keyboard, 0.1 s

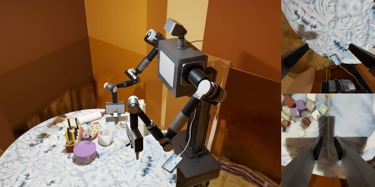R -195 1374 1635, -1 100 0, -100 -1 -8, 23. L -32 1096 1035, 1 100 -2, -33 2 94, 82. Camera 1386, 0 56 83, 100 0 0

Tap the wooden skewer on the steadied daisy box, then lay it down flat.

R> r1 s1 x23
